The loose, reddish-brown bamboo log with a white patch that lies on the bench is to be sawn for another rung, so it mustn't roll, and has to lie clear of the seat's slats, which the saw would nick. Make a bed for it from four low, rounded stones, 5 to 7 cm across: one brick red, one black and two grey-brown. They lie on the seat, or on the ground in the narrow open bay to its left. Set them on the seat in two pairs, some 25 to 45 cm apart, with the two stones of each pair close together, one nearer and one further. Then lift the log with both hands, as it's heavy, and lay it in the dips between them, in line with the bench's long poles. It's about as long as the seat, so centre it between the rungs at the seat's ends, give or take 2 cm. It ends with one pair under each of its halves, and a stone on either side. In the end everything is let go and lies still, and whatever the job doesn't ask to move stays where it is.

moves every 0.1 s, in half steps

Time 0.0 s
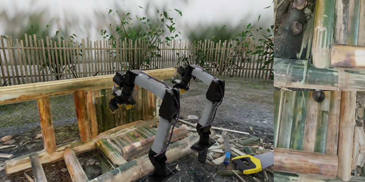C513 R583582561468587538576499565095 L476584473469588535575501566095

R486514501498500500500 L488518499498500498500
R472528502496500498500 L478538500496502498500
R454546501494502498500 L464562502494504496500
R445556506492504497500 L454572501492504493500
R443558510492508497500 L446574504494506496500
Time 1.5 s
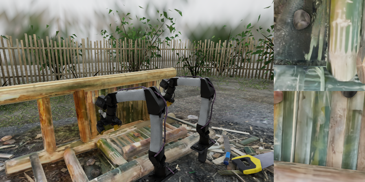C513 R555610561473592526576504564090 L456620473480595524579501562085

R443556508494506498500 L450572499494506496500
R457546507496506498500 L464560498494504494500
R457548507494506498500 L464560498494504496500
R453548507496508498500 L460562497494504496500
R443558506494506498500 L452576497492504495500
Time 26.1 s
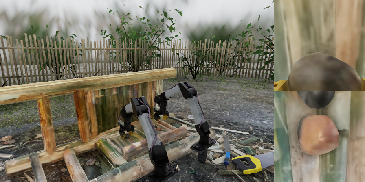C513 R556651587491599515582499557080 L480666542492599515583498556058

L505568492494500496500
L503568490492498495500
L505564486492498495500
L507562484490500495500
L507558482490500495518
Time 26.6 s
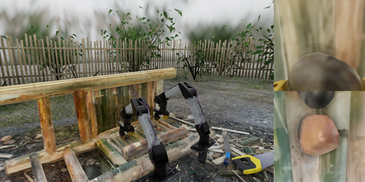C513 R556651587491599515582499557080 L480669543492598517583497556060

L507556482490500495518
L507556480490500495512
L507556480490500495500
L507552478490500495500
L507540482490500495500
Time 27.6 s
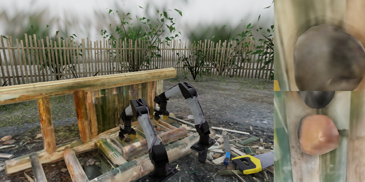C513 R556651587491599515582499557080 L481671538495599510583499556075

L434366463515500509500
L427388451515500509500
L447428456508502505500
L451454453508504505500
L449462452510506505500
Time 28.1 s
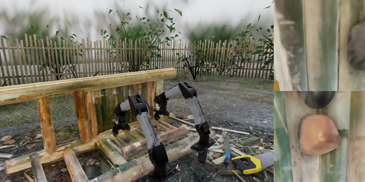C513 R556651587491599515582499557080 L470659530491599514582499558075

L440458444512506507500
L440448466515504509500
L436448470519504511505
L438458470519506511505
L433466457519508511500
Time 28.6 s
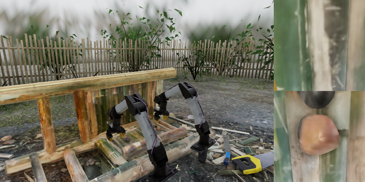C513 R556651587491599515582499557080 L460660518489598516581500558079

L440464470517506511500
L436462470519506511500
L436460472519508513500
L430462463521508513500
L440462470517506511500
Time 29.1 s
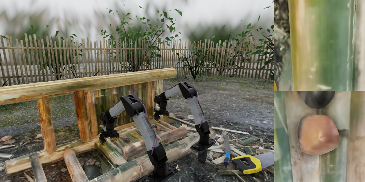C513 R556651587491599515582499557080 L449662508487597519581499558079

L436462470519506513505
L434462469519508513505
L431466461519508513500
L440464468517506513500
L438472470517506513500
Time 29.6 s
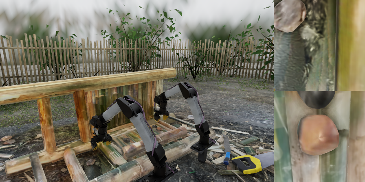C513 R556651587491599515582499557080 L437662498483596524580499559084

L438480474517508513500
L428488467517508513500
L442490474515506511500
L445518488511506509500
L449538507510508507500
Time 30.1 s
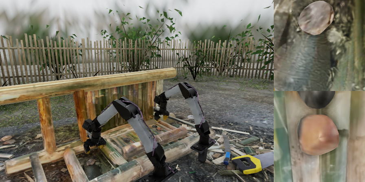C513 R556651587491599515582499557080 L428665491479594528580500559084

L455538515510508507500
L458538525510508507500
L458528529511506509500
L454524533511504511500
L462514527511504509500
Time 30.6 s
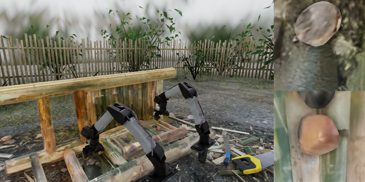C513 R556651587491599515582499557080 L424678494481594529582499557084

L468508526509504509500
L470502528509504509500
L470500528509504509500
L474500524510502507500
L476500522508502507500
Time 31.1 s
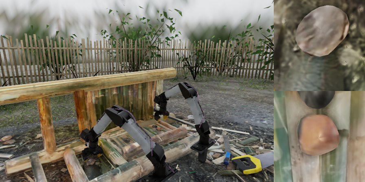C513 R556651587491599515583499556080 L422683495480593530582500557084

L478498523508502505500
L476496524508502507500
L478496525508502507500
L482494523508502505500
L485488521508502505500
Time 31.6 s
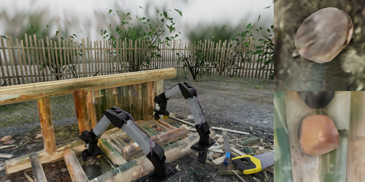C513 R556651587491599515583499556080 L421686496480593530582500557084

L485484519508502505500
L485482519508502505500
L485480519508502505500
L485480519508502505500
L489484517508502505500
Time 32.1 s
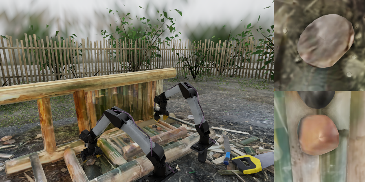C513 R556651587491599515583499556080 L419685497478592531582500557084

L495490512506502502500
L498494506
L500496502
hold
hold
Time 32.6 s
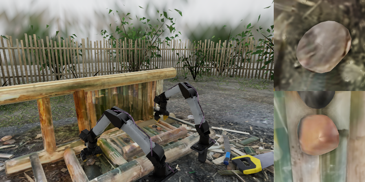C513 R556651587491599515583499556080 L419684498478592533583499556084

hold
L495518508
L491538515
L489554521500500500505
L493562520498500498505
L497556514
L495538510
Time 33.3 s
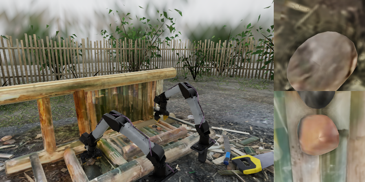C513 R556651587491599515583499556080 L417693502479592534583499556089

L493528508
L492524505
L494526506
L496528504
L498528502
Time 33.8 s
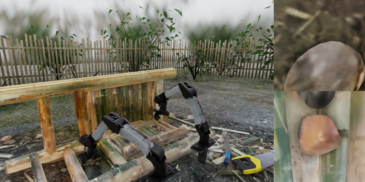C513 R556651587491599515583499556080 L416696504478591534583499556089

L498528504
L498526502
L500520500
L502518498
L504516496
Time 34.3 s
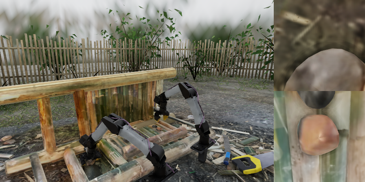C513 R556651587491599515583499556080 L415697505478591535583499556089

L504516496
L504518494
L504518494
L506516494
L509516493
L509516491
L509516491
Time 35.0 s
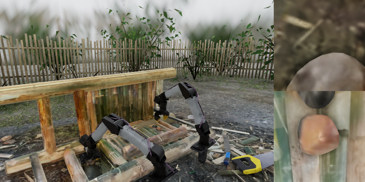C513 R556651587491599515583499556080 L414697505477591535583500556089

L509516493
L509514491496498498495
L509514491496498498495
L511514493498500496492
L513514493498500496492
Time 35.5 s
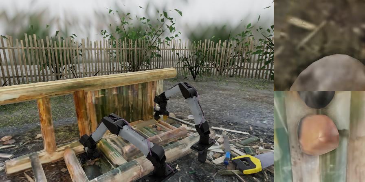C513 R556651587491599515583499556080 L414698505475591534582501557080

L515514493498500496492
L515514491496500494492
L515514491496500494492
L515514491496500494492
L515514489496500494492
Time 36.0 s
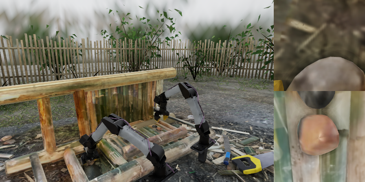C513 R556651587491599515583499556080 L413698506475590535582501557068

L517514489496500494492
L517514489496500494495
L517514489496500494495
L515514489496500494506
L517514489496500494500
L515498491496500494500
L513482493496500494500
L513456493496500494500
L512428495496500494500
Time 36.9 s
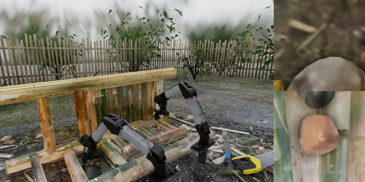C513 R556651587491599515583499556080 L414697505475591535582501557068

L510384495496500494500
L504340498
L487344509504502506500
L471356520509502515500
L466340522509502517500
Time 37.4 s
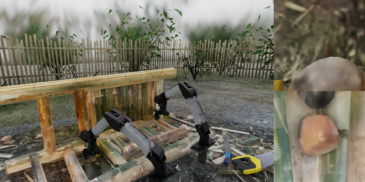C513 R556651587491599515583499556080 L419688502484594530582496557068

L471322518509502515500
L469332518509502517500
L460344525513502521500
L462326527513502521500
L468352522511502519500
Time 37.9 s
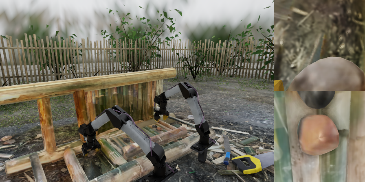C513 R556651587491599515583499556080 L419676502486595528582495557068

L472322522511502519500
L472336522511502521500
L470352522513502521500
L491366539513500521500
L516374553511500519500
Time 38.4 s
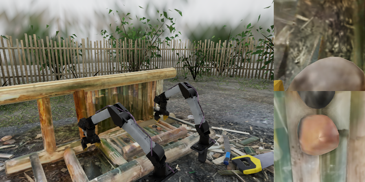C513 R556651587491599515583499556080 L419666503485595529582496557068

L530372566511500517500
L541380577511502517500
L541394575513500517500
L541410569511496517500
L521416548513494517500
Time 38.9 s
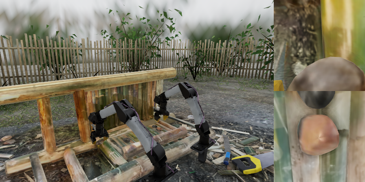C513 R556651587491599515583499556080 L433663517488595527584495554068

L516414553515494519500
L516408561517494521500
L523404574519494521500
L510402565519496521500
L517404569519498521500
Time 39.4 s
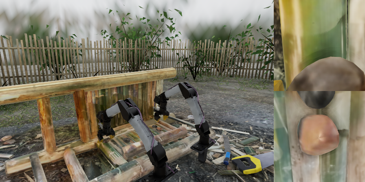C513 R556651587491599515583499556080 L443664525488596526584496555068

L519406569519496519500
L527408576519494519500
L514410563519494519500
L519412569519496517500
L521416572519496517500
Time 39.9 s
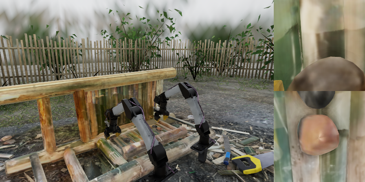C513 R556651587491599515583499556080 L453664534487596526584496554068

L527418580519494517500
L511418569519496517500
L515432573519496515500
L517454569517494513500
L510462559515494513500
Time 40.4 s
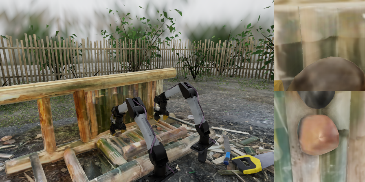C513 R556651587491599515583499556080 L462663544485595528584497555068

L508474557515494513500
L508474559515496513500
L502470560517496513500
L494462556519496513500
L488456551519496513500
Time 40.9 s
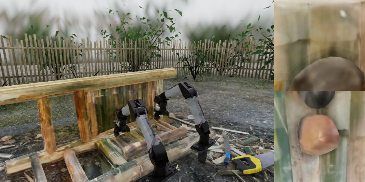C513 R556651587491599515583499556080 L469670548485595526583498555068

L485452549519496513500
L485452549519496513500
L487454549517498513500
L489452547517498511500
L487450547517498511500
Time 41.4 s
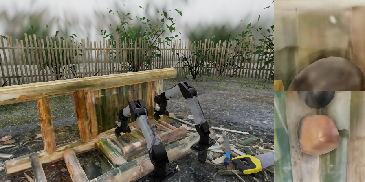C513 R556651587491599515583499556080 L470672551484595527583498556068

L489452545517498511500
L489456543517500511500
L489454539515500511500
L487454537515500509500
L488454533515500509500
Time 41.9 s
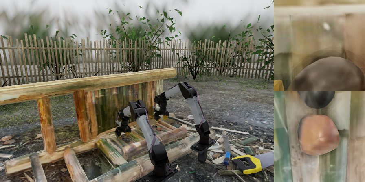C513 R556651587491599515583499556080 L471672553483594528583498556068

L488454531513500509500
L488454531513500509500
L488454529513500509500
L486456529513500509500
L484458523512500507500
L485464517510498507500
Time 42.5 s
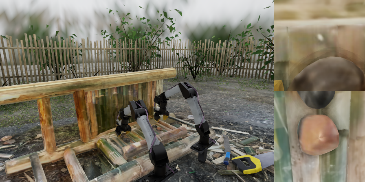C513 R556651587491599515583499556080 L470670556481593532583498556068

L489470509508498505500
L494478504
L496480502
L496482500
L498484498
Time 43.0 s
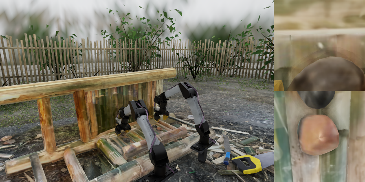C513 R556651587491599515583499556080 L470668557480592534583498556068

L500488498
L502498496
L502508494
L502512494
L502510496
